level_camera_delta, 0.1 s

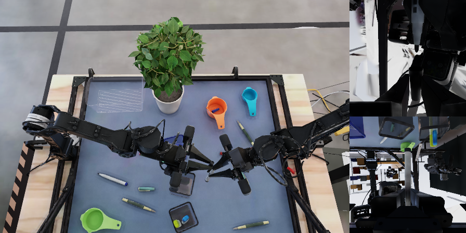R 120 780 164, -91 30 -29, 29 -6 -96, 11. L 100 708 173, 96 -1 -28, 28 8 96, 11. Camera 1035, 1 91 41, 100 -1 0

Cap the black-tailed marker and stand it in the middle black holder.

R500500500500500500489 L509501497500501500489
